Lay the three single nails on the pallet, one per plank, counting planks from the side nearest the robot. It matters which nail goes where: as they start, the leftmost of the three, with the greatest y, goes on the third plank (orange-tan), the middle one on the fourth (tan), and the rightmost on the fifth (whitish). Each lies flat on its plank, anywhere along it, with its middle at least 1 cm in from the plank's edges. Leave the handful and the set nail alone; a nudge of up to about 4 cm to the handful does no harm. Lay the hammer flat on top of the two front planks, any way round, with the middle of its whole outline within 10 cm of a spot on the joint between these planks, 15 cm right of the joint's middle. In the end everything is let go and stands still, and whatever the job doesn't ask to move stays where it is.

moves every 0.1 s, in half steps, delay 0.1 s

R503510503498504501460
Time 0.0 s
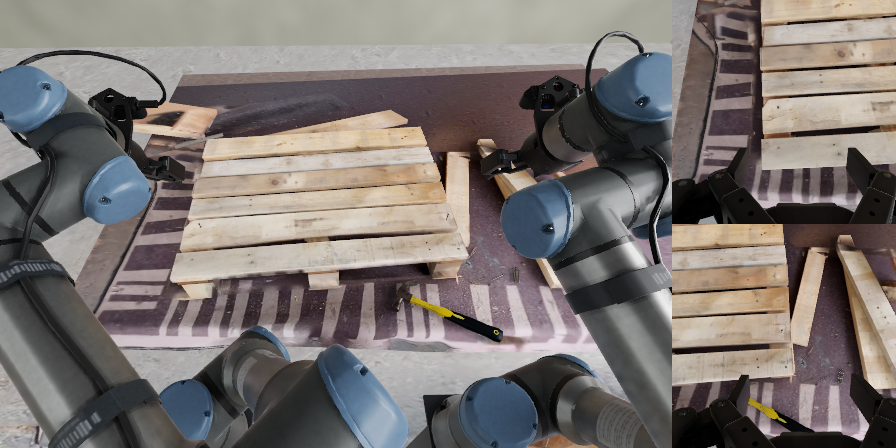C551 R581618378500586550600499502088 L407621378497588548600502503088

R504522507495508503460
R510548515490518505460
R515566521486526506460
R521594529481538509466
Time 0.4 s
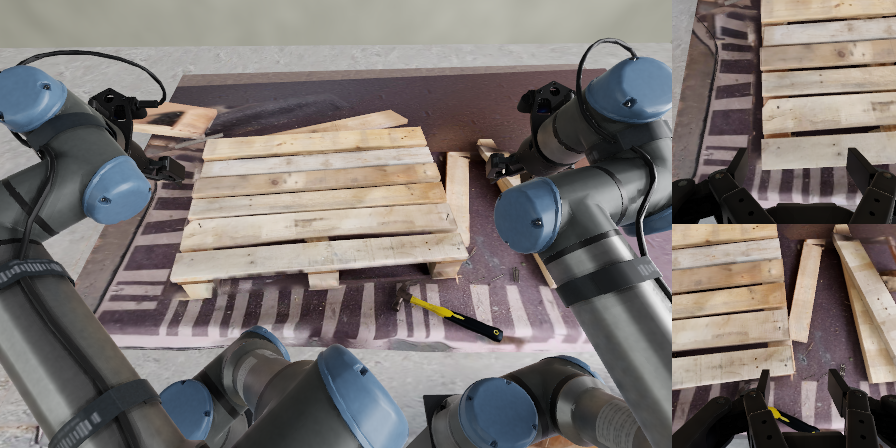C551 R583625380502589546600502492047 L407621378497588548600502503088

R523610534476544512473
R526626539473550513487
R528626539473550513500
R528628539473550513500
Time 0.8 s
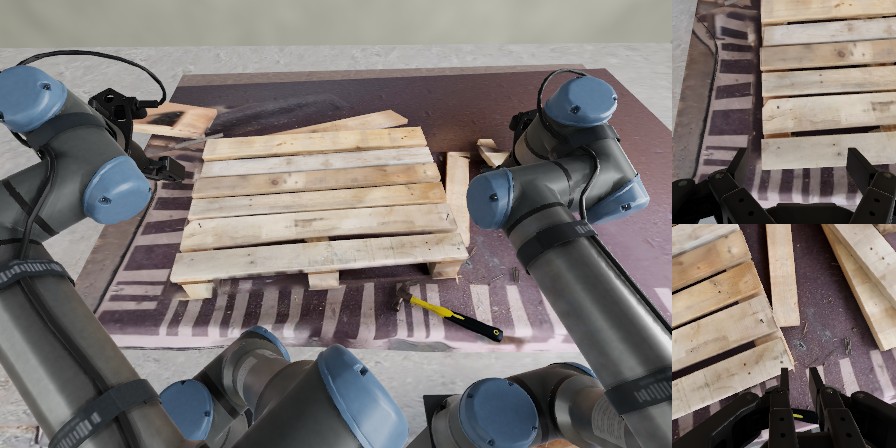C551 R588647387506595529592506462020 L407621378497588548600502503088

R529628538473550515500
R527630537473552515500
R525630534473552513500
R522630533476548512500
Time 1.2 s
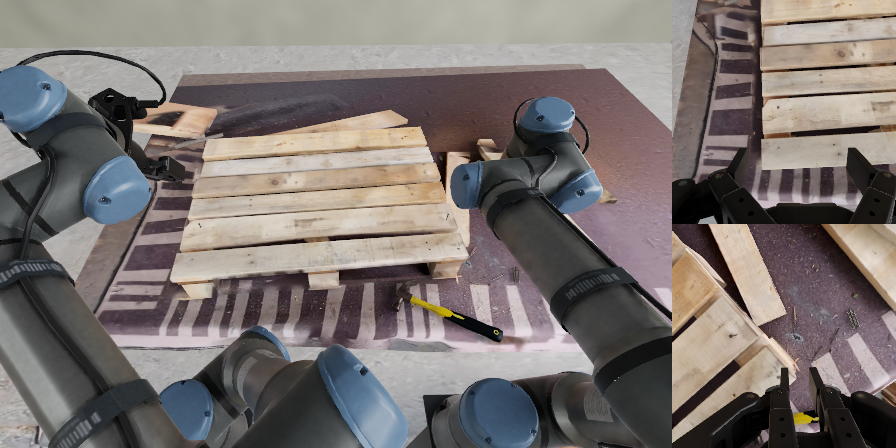C551 R593670393504599510575504433020 L407621378497588548600502503088

R520626531476544512500
R519622528485526508500
R519618528495510503500
R514612523
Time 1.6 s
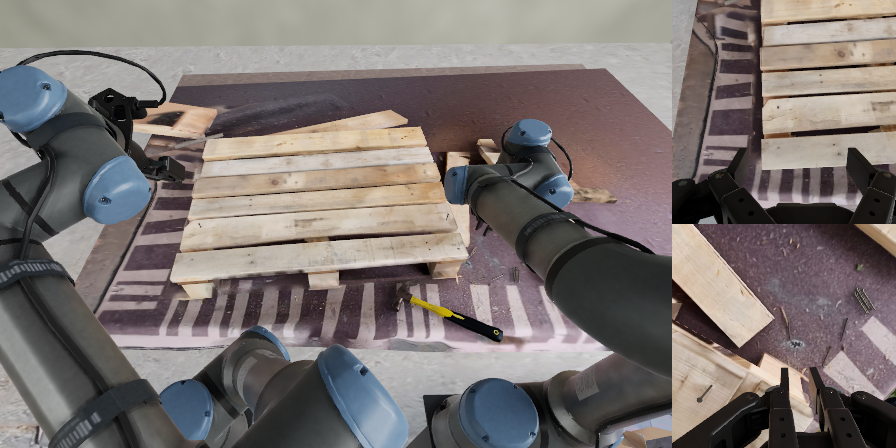C551 R596693399500600500560500420020 L407621378497588548600502503088

R513608518
R511588514
R510570509
R505536506
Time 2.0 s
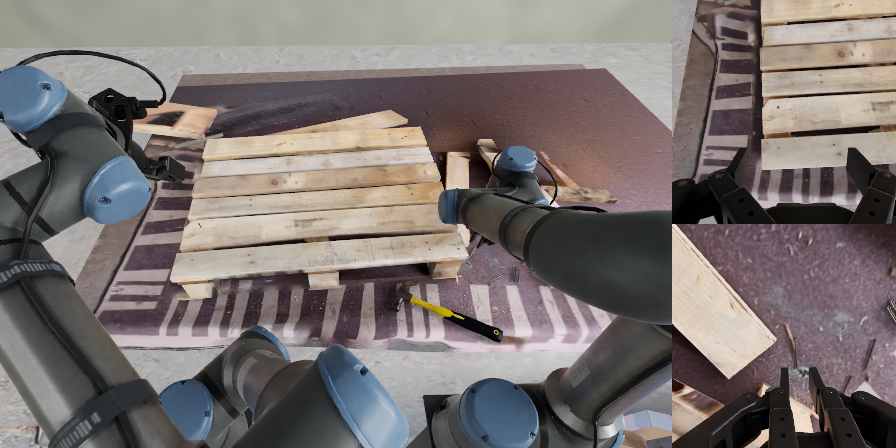C551 R598710402500600500561500420020 L407621378497588548600502503088

R502516501
hold
hold
R502510501
R502520499500502500500
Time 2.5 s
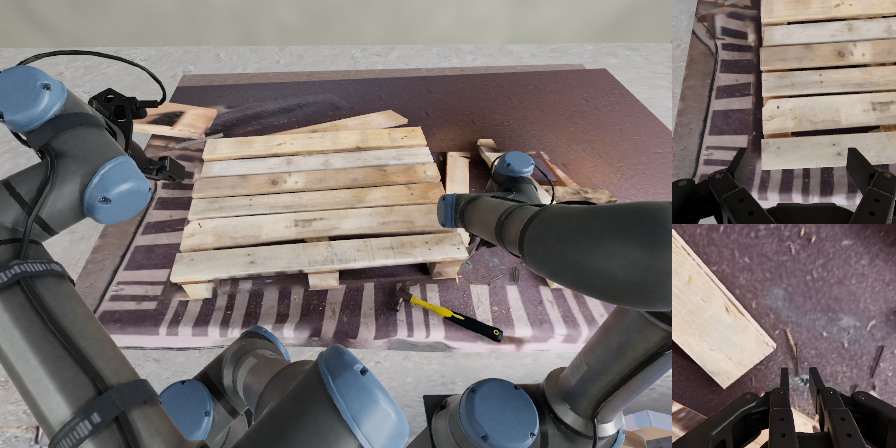C551 R598712402500600500561500420020 L407621378497588548600502503088

R504534499
R504542499498504499500
R502540499
R501534498
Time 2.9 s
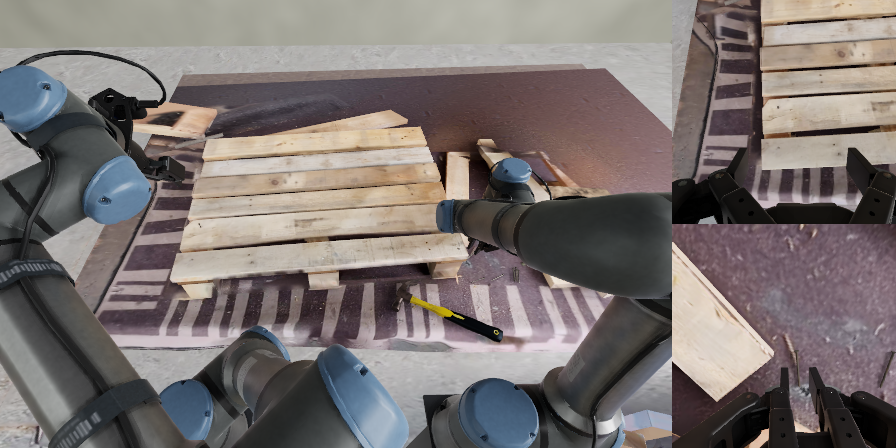C551 R599719402500600500559500419020 L407621378497588548600502503088

R501520498
R500514500
R500506500
R500506500
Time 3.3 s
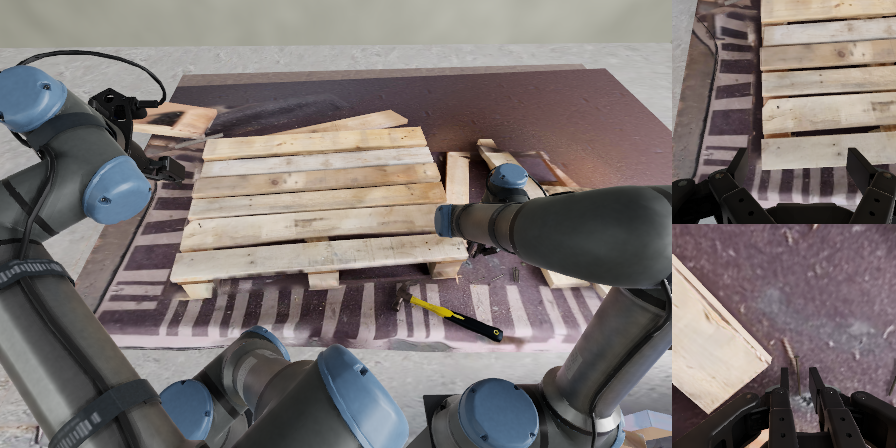C551 R599721402500600500559500419020 L407621378497588548600502503088

R500504500
R500506500
R500504500
hold
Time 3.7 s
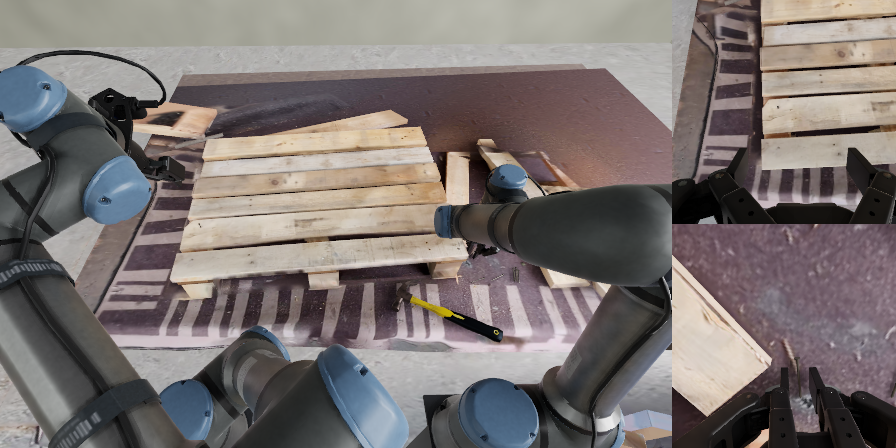C551 R599722402500600500559500419020 L407621378497588548600502503088

R500502500500500500480
R500502500500500500480
R500502500500500500481
hold
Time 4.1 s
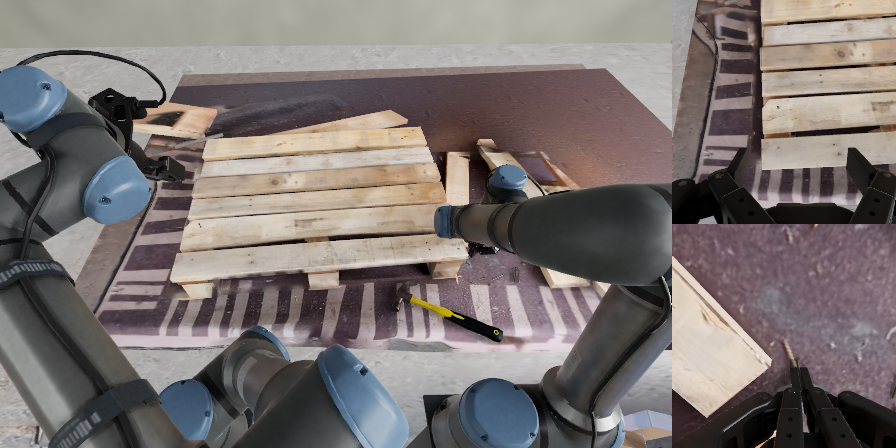C551 R599722402500600500559500419000 L407621378497588548600502503088

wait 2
R500492500
R500484500
R500466500
R499454502
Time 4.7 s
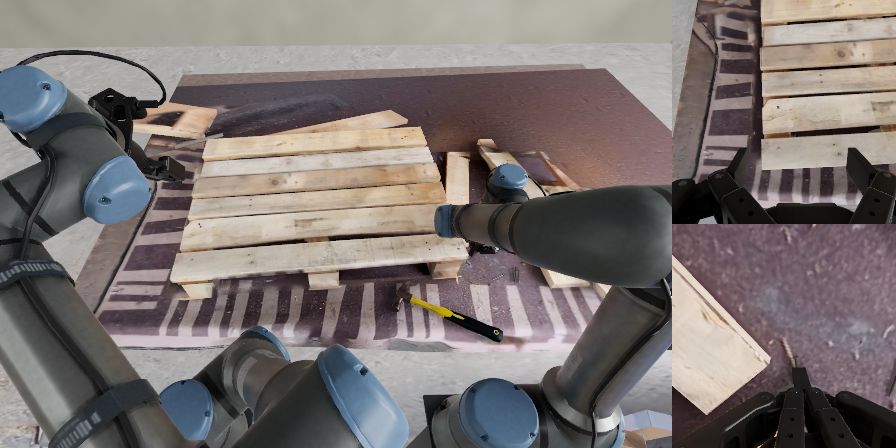C551 R599720401500600499559499419000 L407621378497588548600502503088

R499450502
R499456502
R499474502
R499488502
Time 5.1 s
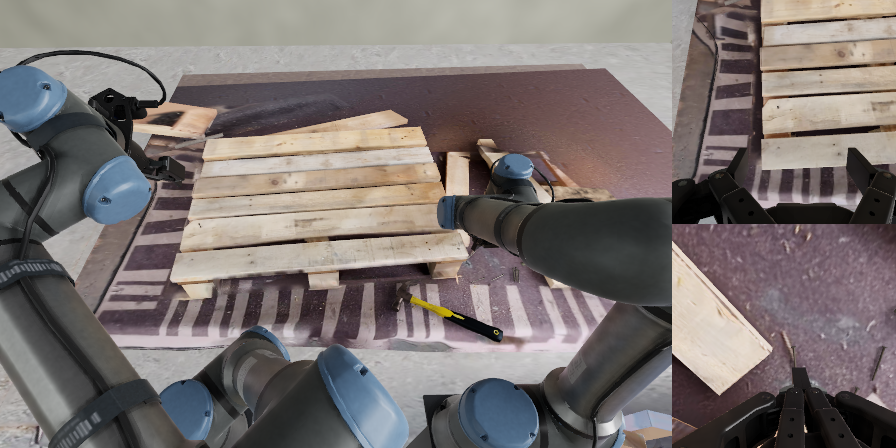C551 R599713402500600499559499419000 L407621378497588548600502503088

hold
hold
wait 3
R500498500500500500520
R500498500500500500520
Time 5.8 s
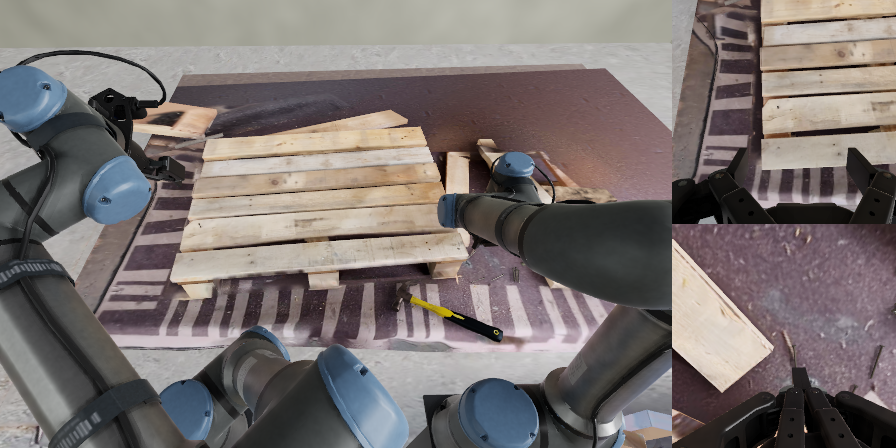C551 R599712402500600499559499419007 L407621378497588548600502503088

R501496502500500500519
R501496502500500500506
R500498500
hold
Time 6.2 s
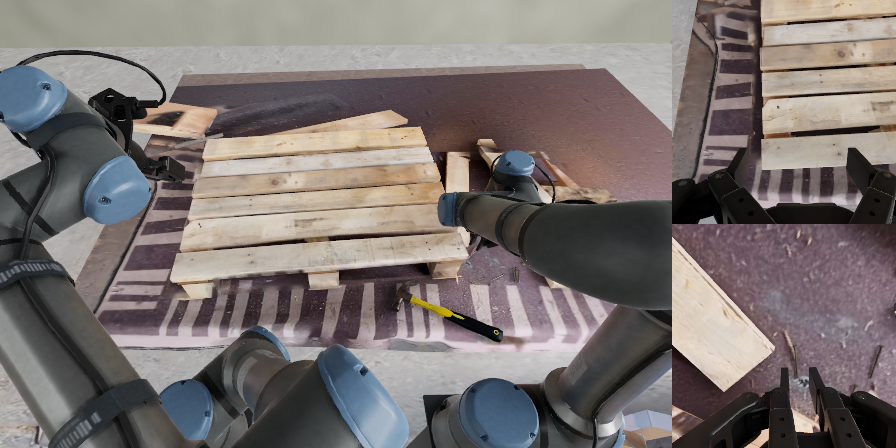C551 R599712402500600500559499419020 L407621378497588548600502503088

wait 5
R500510500
R500520500
R500536500
R500546500
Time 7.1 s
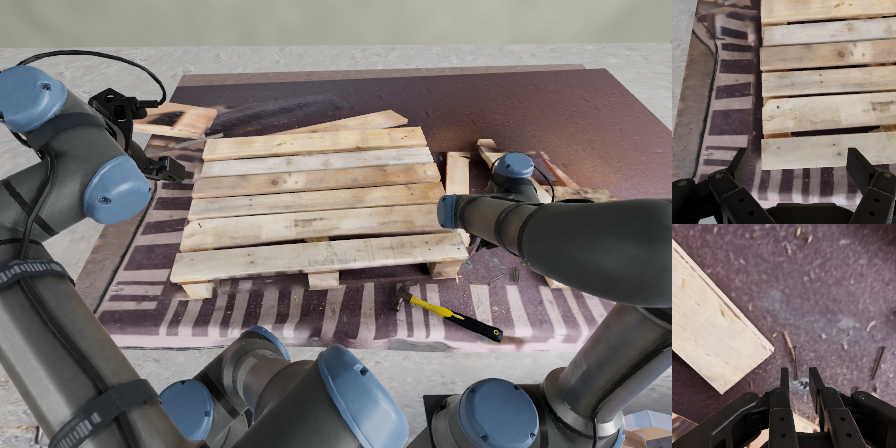C551 R599716402500600500559500419020 L407621378497588548600502503088

R500544500
R501534498
R501520498
R501514498
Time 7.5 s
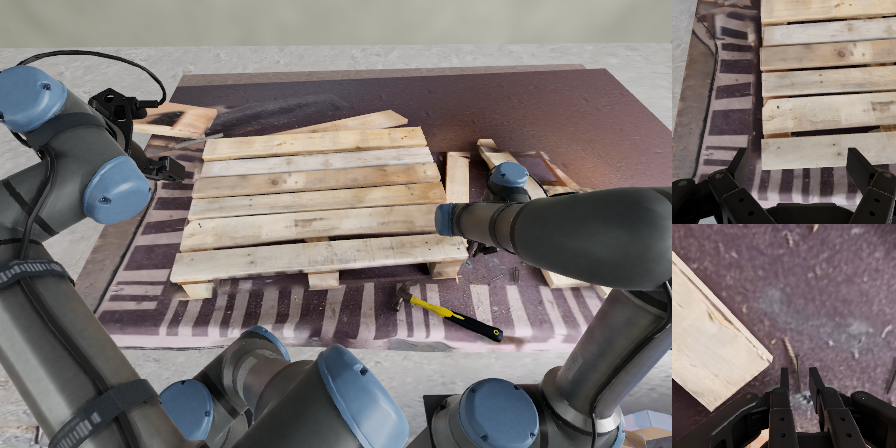C551 R599721402500600500559500419020 L407621378497588548600502503088

R500508500
R500506500
R500506500
R500506500
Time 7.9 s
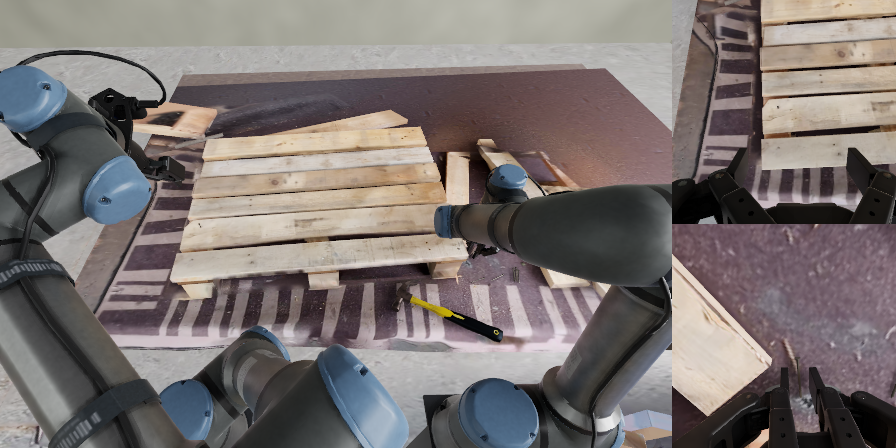C551 R599722402500600500559500419020 L407621378497588548600502503088

R501504498
R501502498
R500502500500500500480
R502502501500500500480
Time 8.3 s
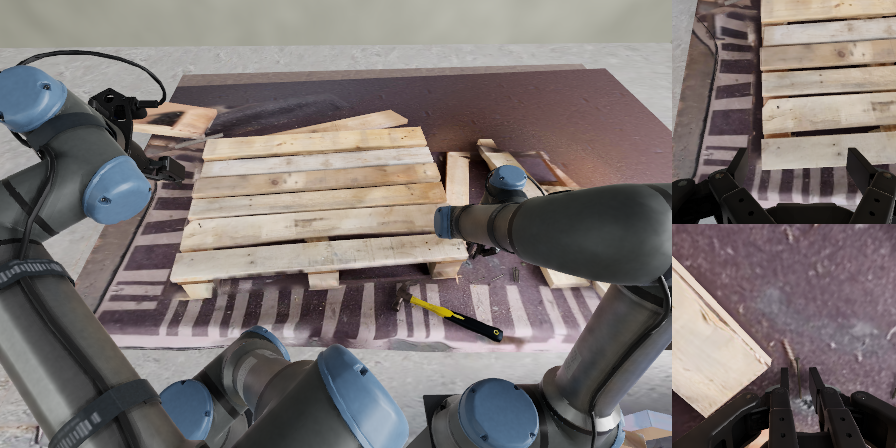C551 R599722402500600500559500419020 L407621378497588548600502503088

R500502500500500500481
hold
hold
hold
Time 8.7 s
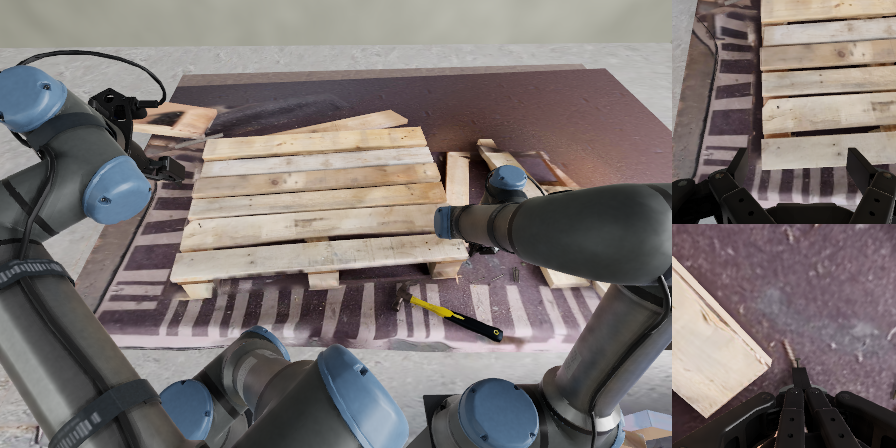C551 R599722402500600500559500419000 L407621378497588548600502503088

R500494500
R500486500
R500468500
R501454502
R501450502
R501456502
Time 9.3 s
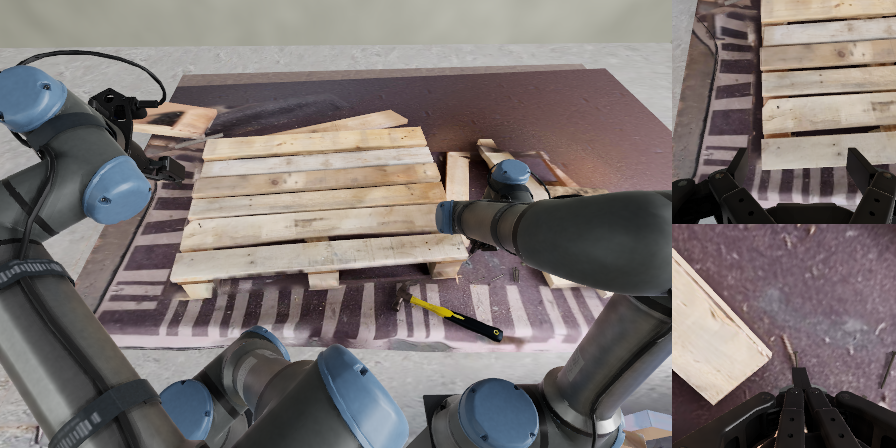C551 R599716402500600499559499419000 L407621378497588548600502503088

R500474500
R500488500
hold
hold
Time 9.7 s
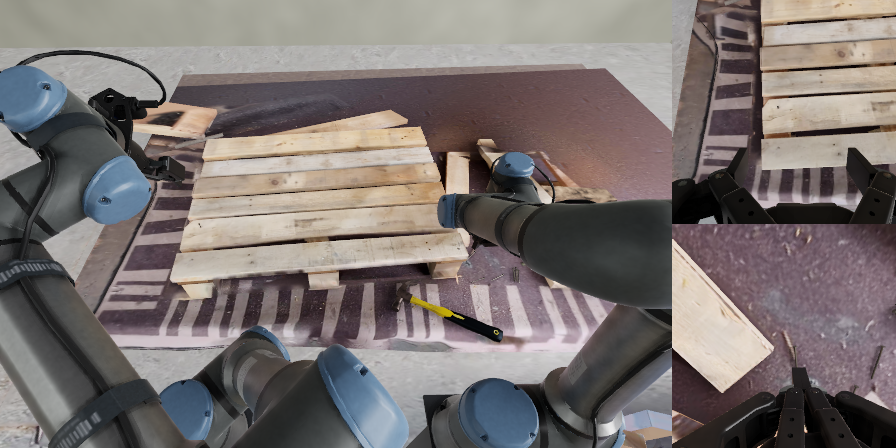C551 R599713402500600500559500419000 L407621378497588548600502503088

hold
R500498500500500500520
R500498500499500502520
R500496500499500502519
R501496502502500501506
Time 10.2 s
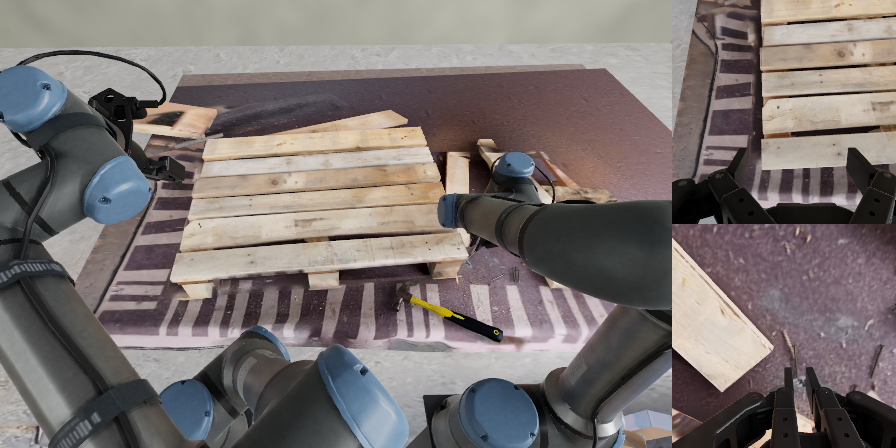C551 R599712402499600499559500419020 L407621378497588548600502503088

R501496502
hold
hold
hold
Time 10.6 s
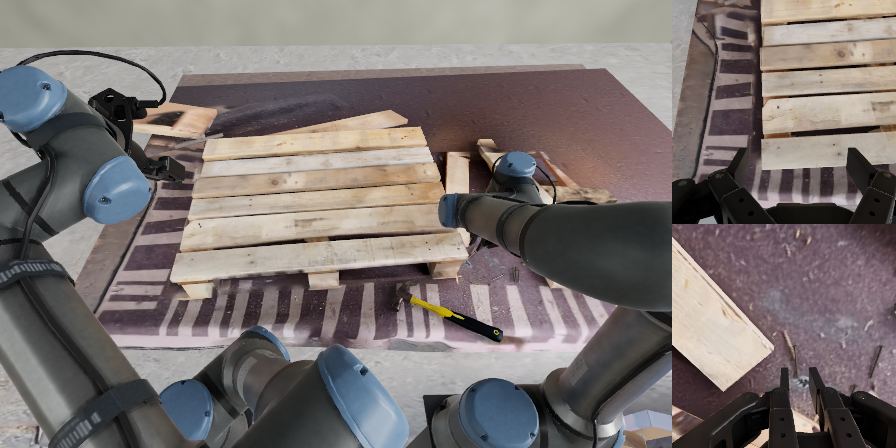C551 R599712402500600500559500419020 L407621378497588548600502503088

hold
R500510500
R500520500
R500538500
R501546498
R499544498
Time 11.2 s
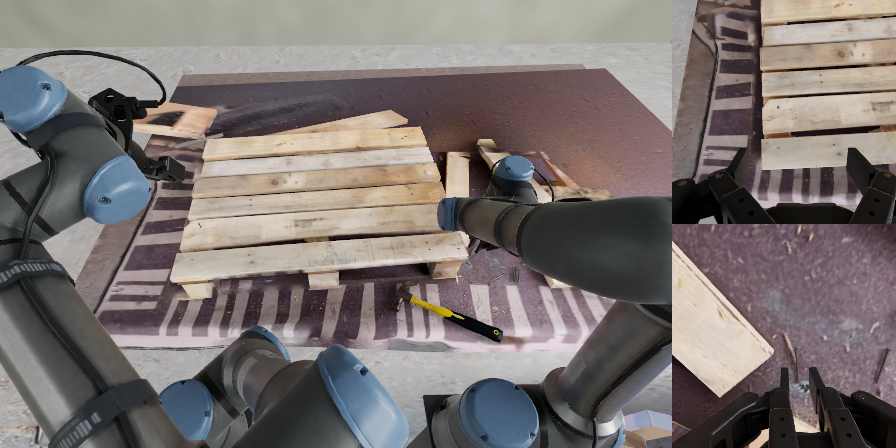C551 R599717402500600501559501419020 L407621378497588548600502503088

R501536498
R500522500
R500514500
R500506500
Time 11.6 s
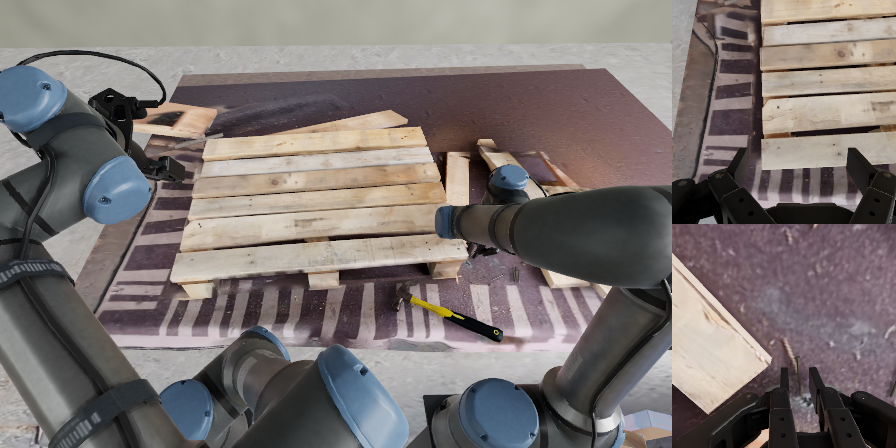C551 R599722402500600500559501419020 L407621378497588548600502503088

R500506500
R500506500
R501506498
R501506498
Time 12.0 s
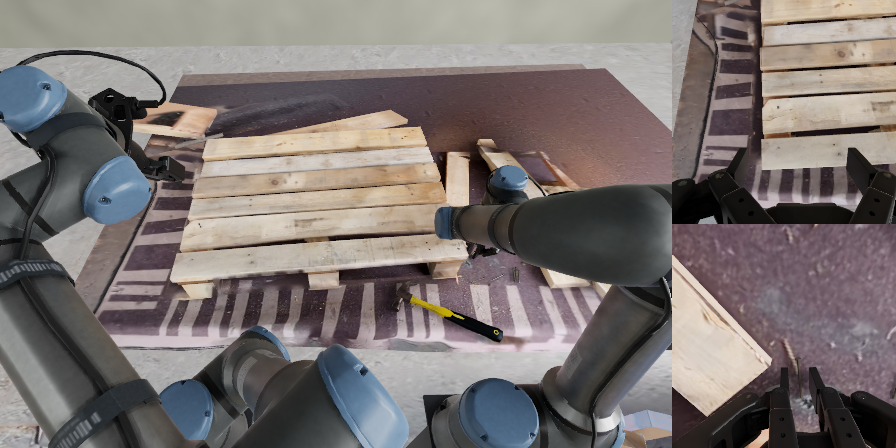C551 R599722402500600500559501419020 L407621378497588548600502503088

R500504500
R500502500498500499480
R500502500498500499480
R500502500500500500481
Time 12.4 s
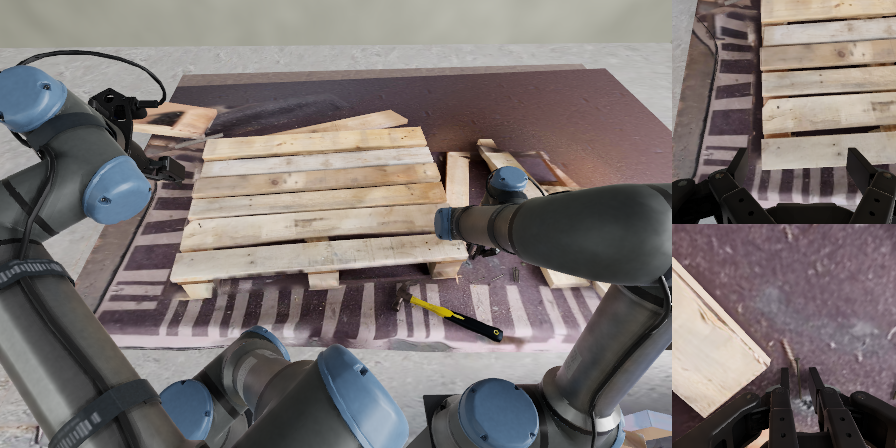C551 R599723402500600500559500419004 L407621378497588548600502503088

hold
hold
hold
R500494500
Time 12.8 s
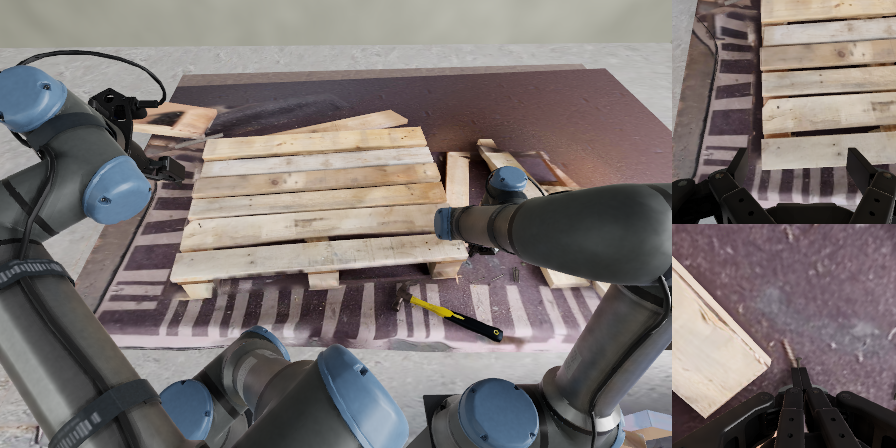C551 R599723402500600500559500419001 L407621378497588548600502503088

R500486500
R500468500
R502454501
R501452502
R501458502
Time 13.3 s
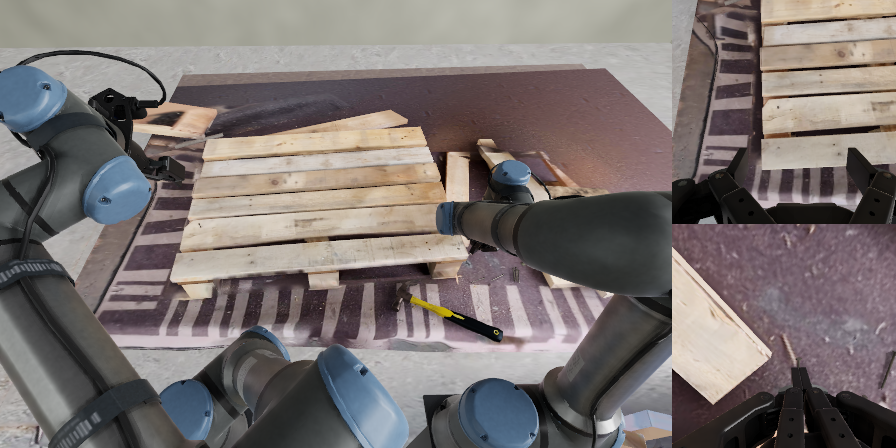C551 R599716401500600500559500419001 L407621378497588548600502503088

R499476502
R500490500
hold
hold
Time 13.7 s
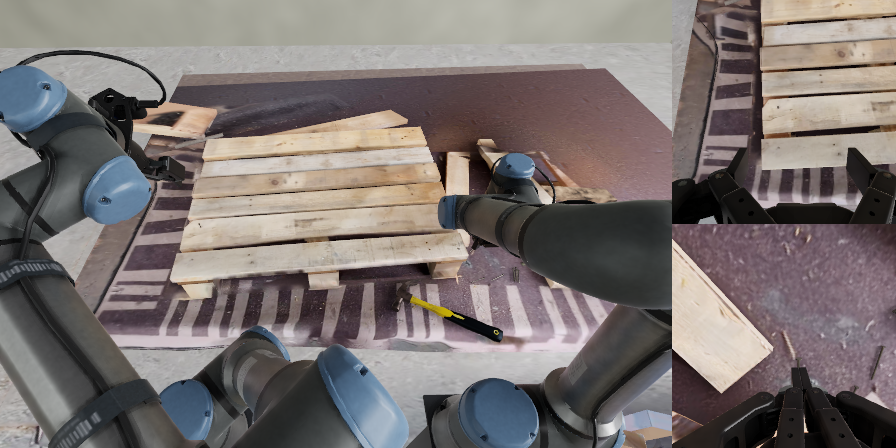C551 R599713402500600500559500419001 L407621378497588548600502503088

R497488503
R496476505
R490448512500502500499
R487430515500504500499
R477404529500506500499
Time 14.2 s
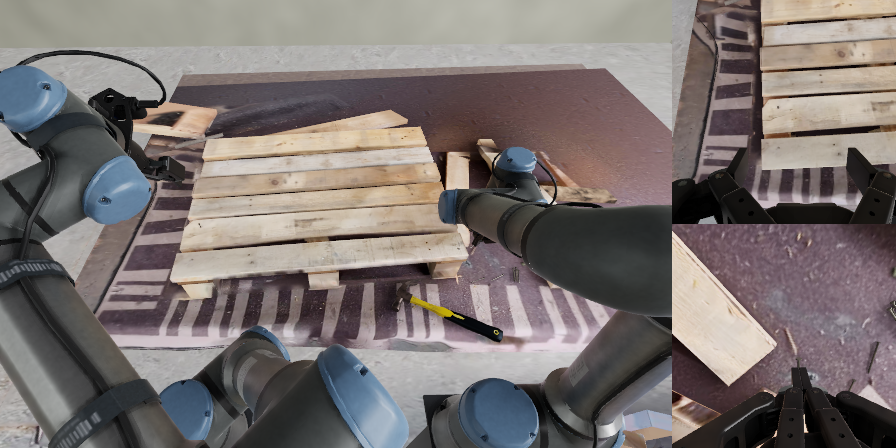C551 R598705403500600500558500419001 L407621378497588548600502503088

R470392539500508500499
R452392559500508500499
R441402568500508500499
R425430584500508500499
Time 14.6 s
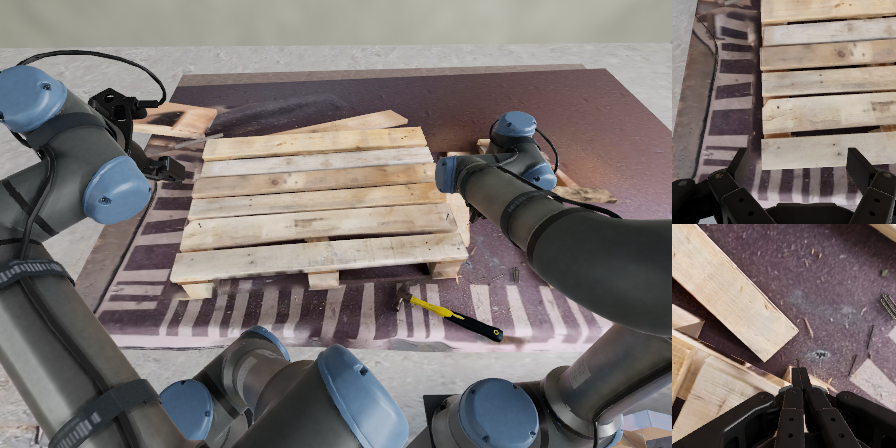C551 R590686412500600500554500416001 L407621378497588548600502503088

R419454593500508500499
R412482601500508500499
R412494603500508500499
R421512592498508499499
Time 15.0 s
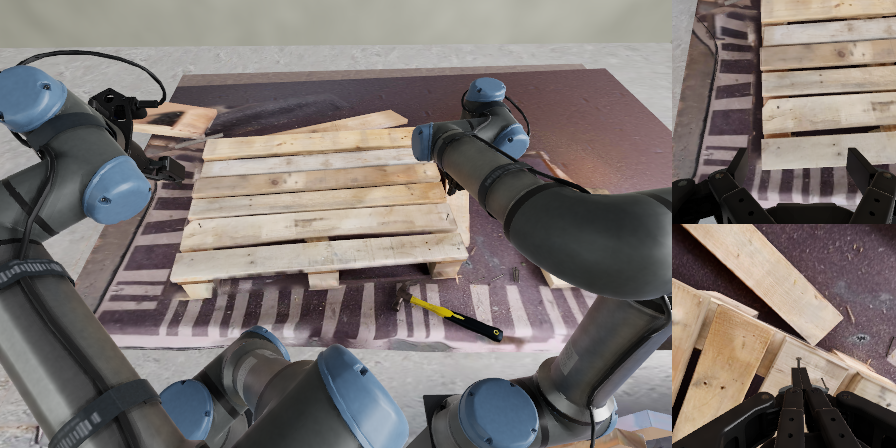C551 R574680430500600500550500413001 L407621378497588548600502503088

R430518582498506499499
R455542556
R468560537
R487564517
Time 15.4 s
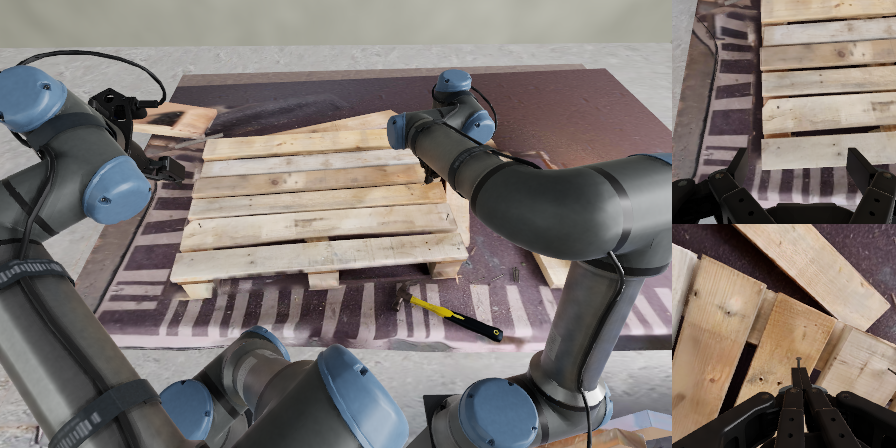C551 R564686442500600500547500412001 L407621378497588548600502503088

R491556508
R499536504
R500526500
R500512500
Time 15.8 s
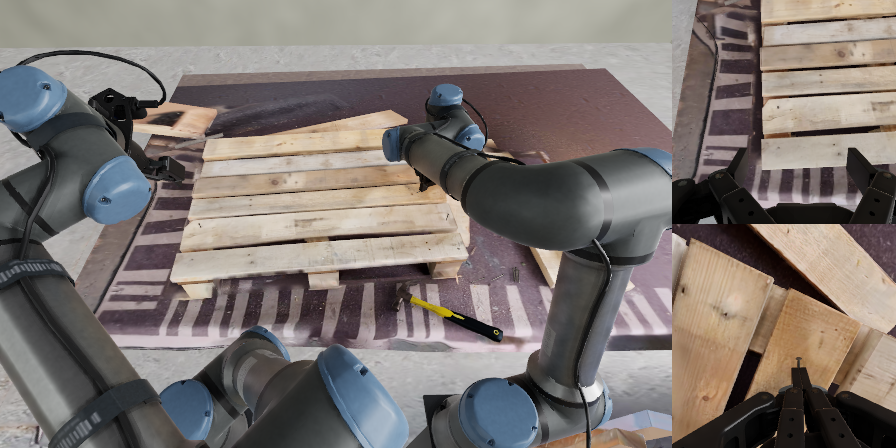C551 R563694443500600500547500412001 L407621378497588548600502503088

R500506500
R500502500500500500519
R500502500500500500519
R500502500500500500519
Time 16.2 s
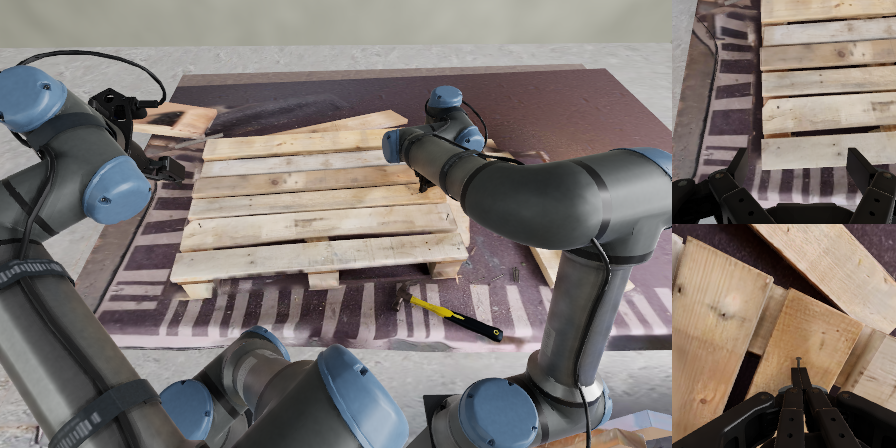C551 R563694443500600500547500412014 L407621378497588548600502503088

R499500502500500500506
hold
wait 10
R501488498
R503476497
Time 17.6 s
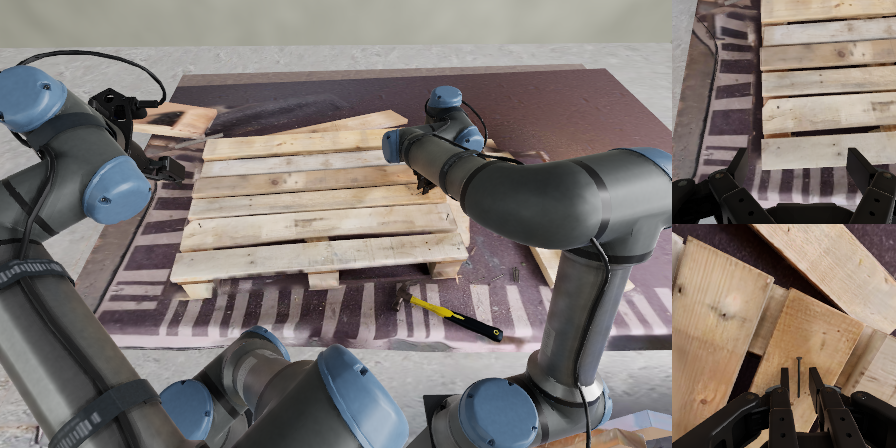C551 R563694443500600499547499412020 L407621378497588548600502503088

R508446488500504500500
R511426482502506501500
R533430445502508501500
R550450413502508501500
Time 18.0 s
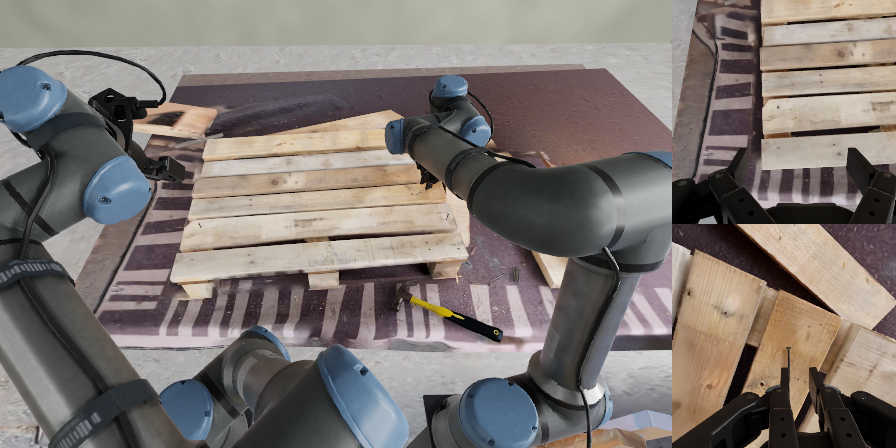C551 R565683439500600500545500411020 L407621378497588548600502503088

R566476382500510500500
R567488378500510500500
R569498376500510500500
R569498376500508500500
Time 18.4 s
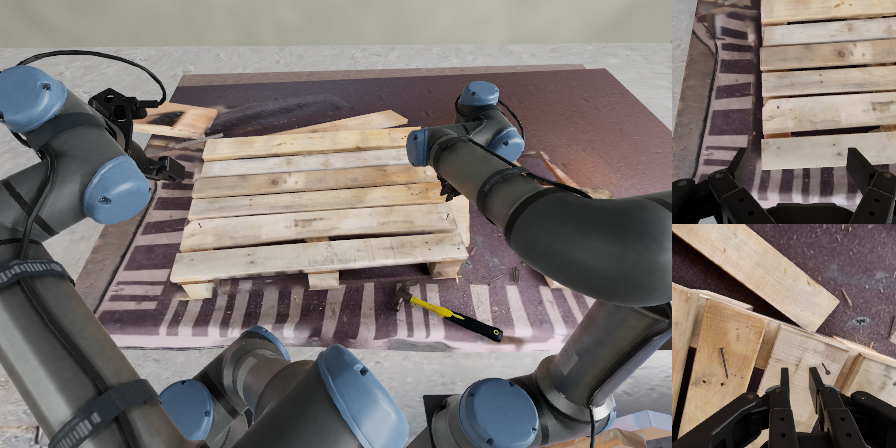C551 R579681414500600499539499408020 L407621378497588548600502503088

R569498376500508500500
R569498376502508501500
R569512378502510501500
R568524380502510501500
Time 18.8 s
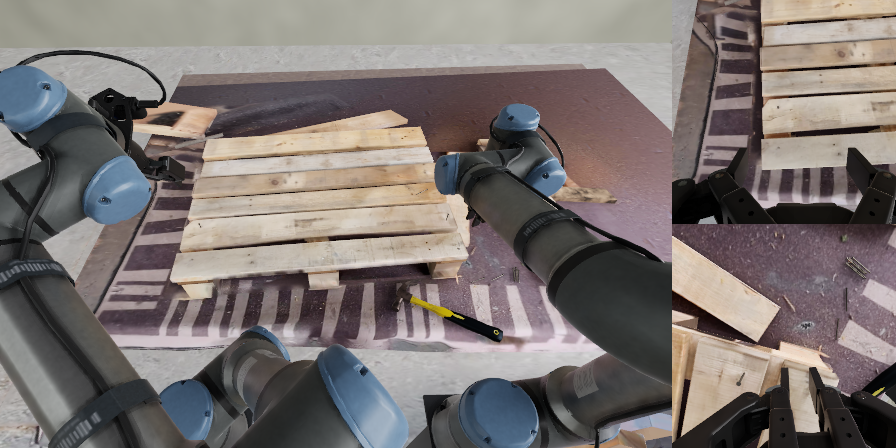C551 R590681394500600500534500406020 L407621378497588548600502503088

R552562407500506500500
R539588432
R518612466
R509614482
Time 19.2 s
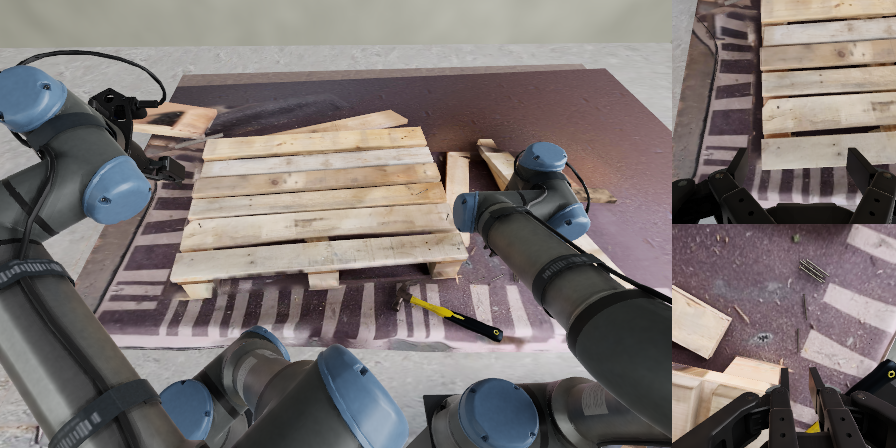C551 R598695380500600500532500405020 L407621378497588548600502503088

R501598496
R501580498
R500546500
R501530498
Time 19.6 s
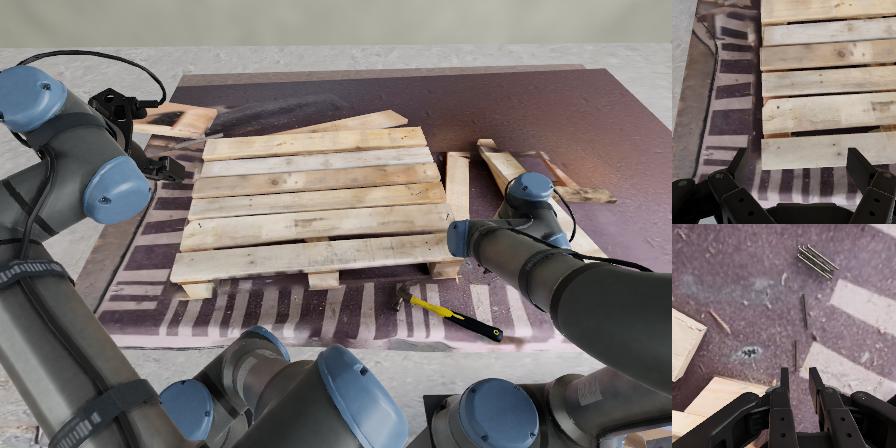C551 R598711380500600500532500405020 L407621378497588548600502503088

R501510498
R501506498
hold
hold
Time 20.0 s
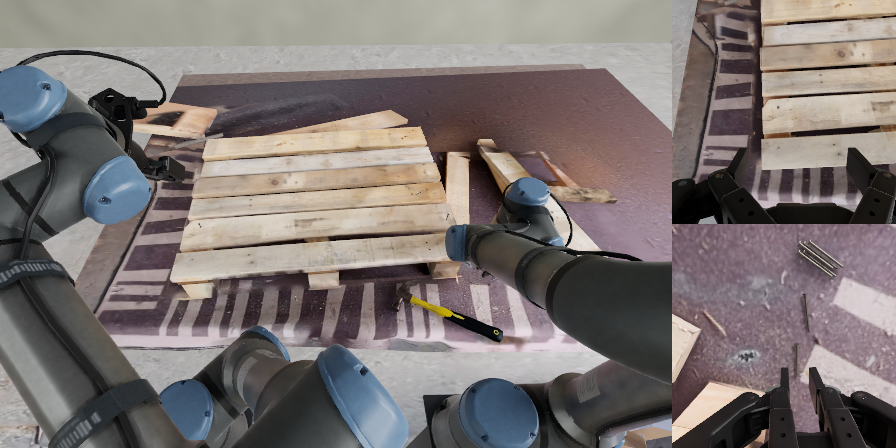C551 R598712380500600500532500405020 L407621378497588548600502503088

R502510499
R502520499
R502536499
R502546499
R502544499
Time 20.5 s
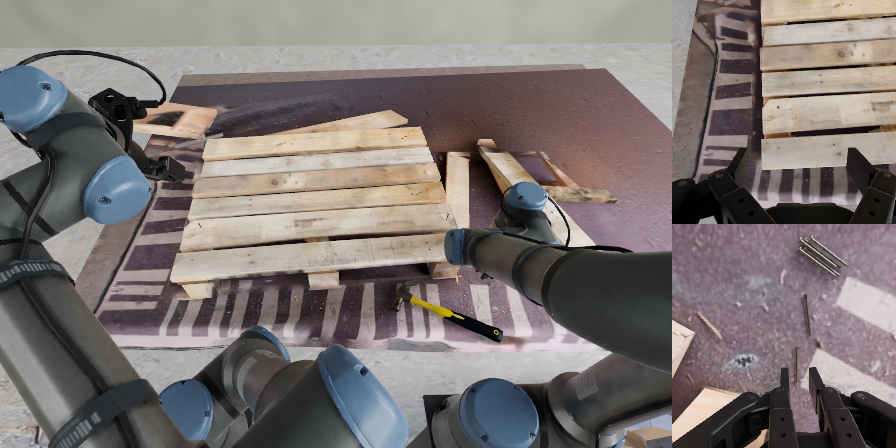C551 R599717380500600500532500405020 L407621378497588548600502503088

R502534499
R502520501
R500512500
R500506500
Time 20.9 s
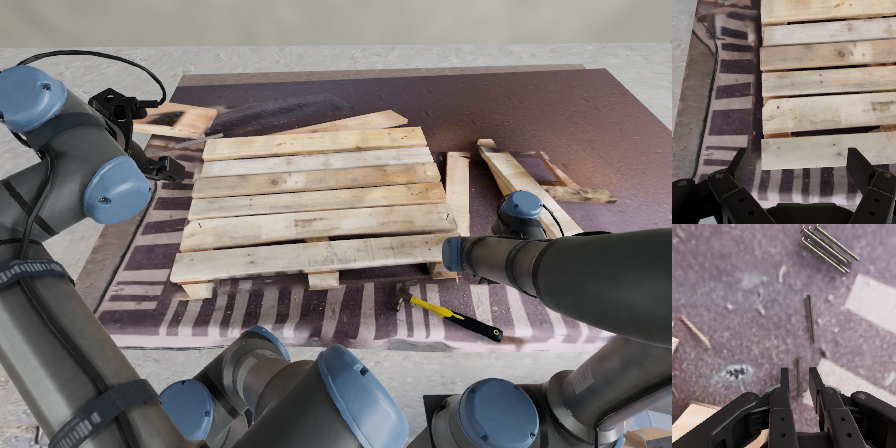C551 R599722380500600500532500405020 L407621378497588548600502503088

R501504498
R501504498
R500504500
hold
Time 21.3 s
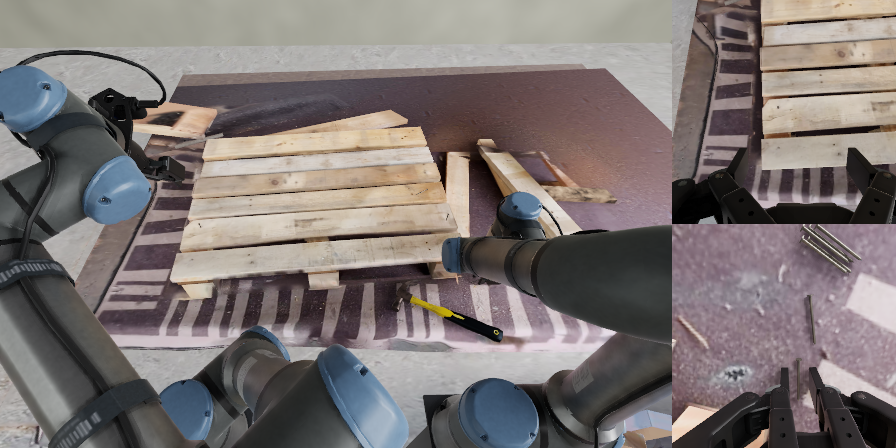C551 R599723380500600500532500405020 L407621378497588548600502503088

hold
R500500500500500500480
R502500501500500500480
R500500500500500500481
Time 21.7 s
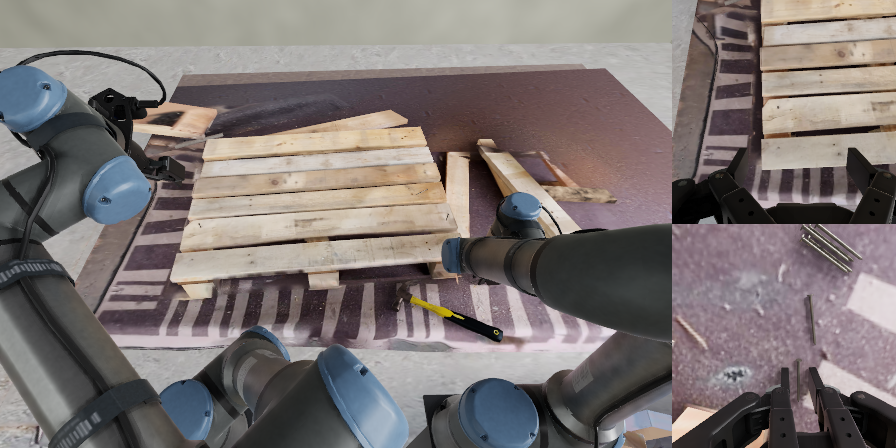C551 R599723380500600500532500405004 L407621378497588548600502503088

hold
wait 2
R500492500
R500484500
R500466500
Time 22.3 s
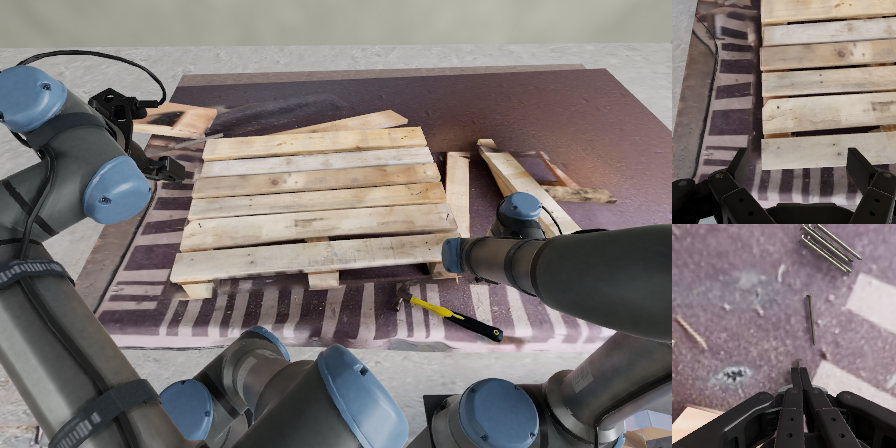C551 R599722380500600500532500405002 L407621378497588548600502503088

R499454502
R499452502
R499458502
R500476500
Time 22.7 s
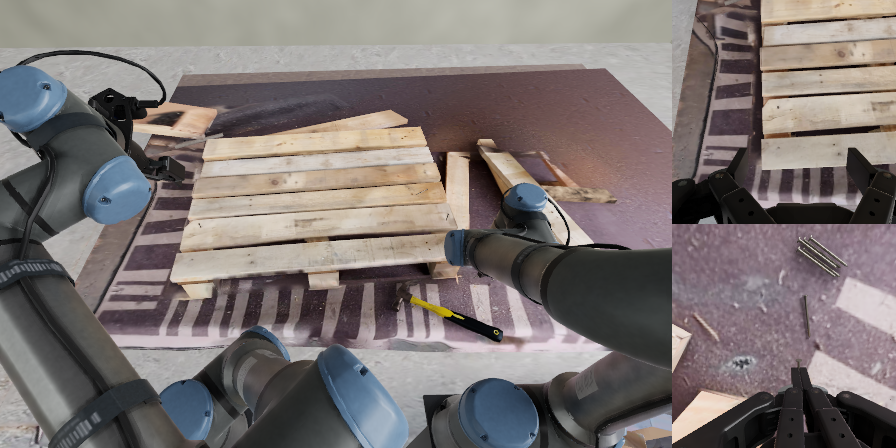C551 R599714380500600500532500405002 L407621378497588548600502503088

R499488502
R500498500
hold
R498488506
R497476510
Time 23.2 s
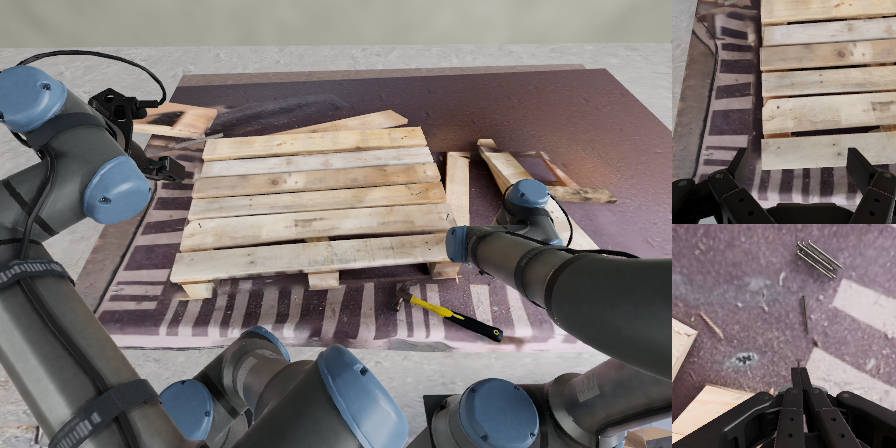C551 R599713380500600500532500405002 L407621378497588548600502503088

R491446522
R487426530
R477402552
R473392565500498500498
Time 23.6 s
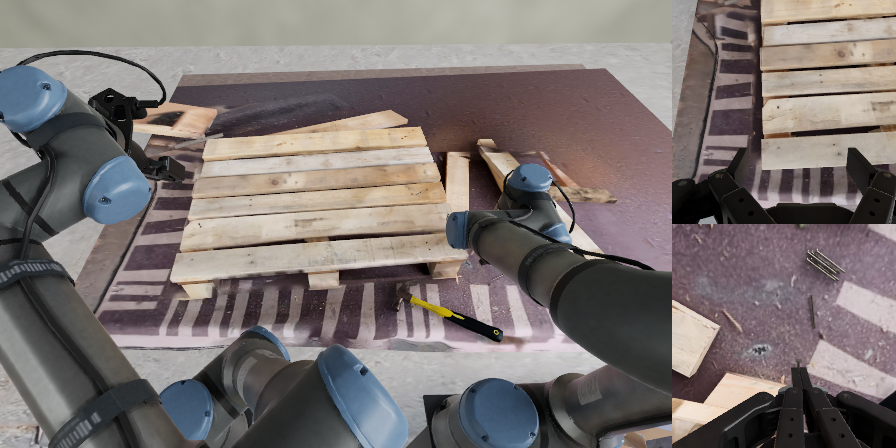C551 R597701385500600500532500405002 L407621378497588548600502503088

R462396589
R458408600
R449436616500498500498
R448454622
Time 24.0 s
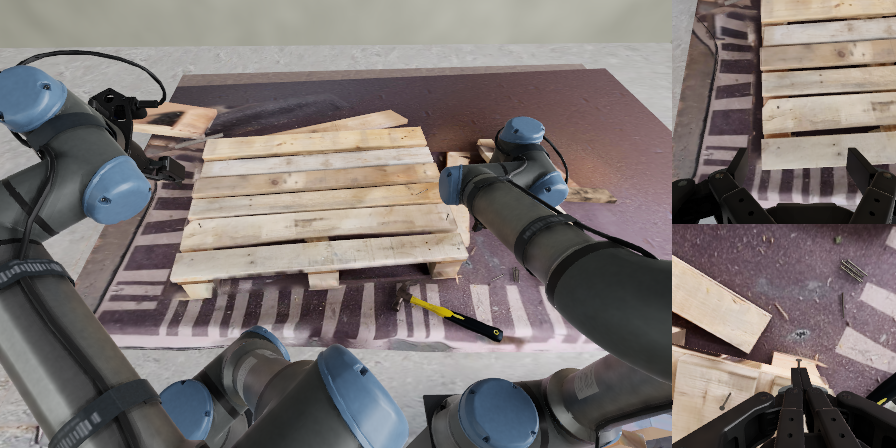C551 R589683403500600500533500406002 L407621378497588548600502503088

R444480629
R444490629500498500498
R443500631
R443500631500496500498
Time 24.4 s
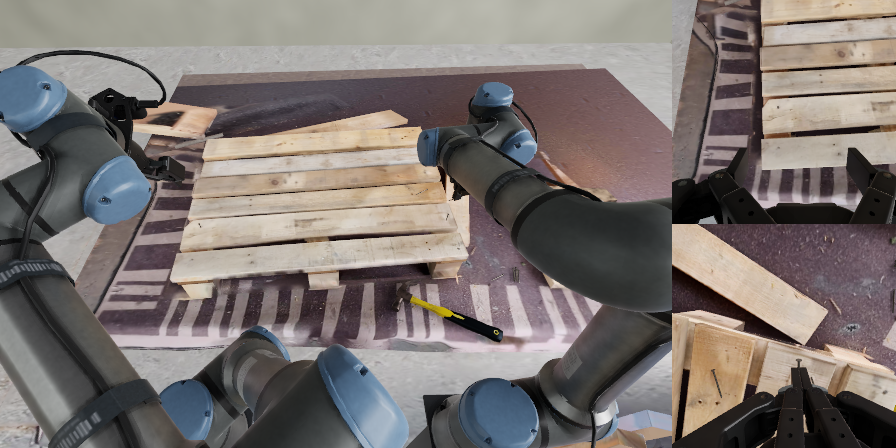C551 R579680427500600500534500406002 L407621378497588548600502503088

R442502633
R443500631
R445504626
R449506618500498500498
